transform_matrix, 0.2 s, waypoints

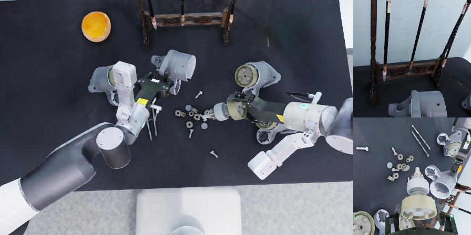R 438 -113 183, 25 63 -74, 45 60 66, 62. L 533 89 136, 83 -34 -44, -27 -94 21, 19. Camera 294 10 868, 16 5 -99, 4 -100 -4
right matrix: -0.855 0.452 0.254 0.438 0.501 0.595 0.628 -0.113 0.133 0.664 -0.736 0.183; gripper: 0.062
left matrix: 0.481 -0.271 0.834 0.533 0.057 -0.939 -0.338 0.089 0.875 0.210 -0.436 0.136; gripper: 0.019

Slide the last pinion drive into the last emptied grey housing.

right matrix: -0.804 0.502 0.320 0.503 0.581 0.544 0.605 -0.105 0.129 0.672 -0.729 0.183; gripper: 0.021
left matrix: 0.502 -0.173 0.847 0.542 0.259 -0.905 -0.338 0.092 0.825 0.389 -0.409 0.121; gripper: 0.000
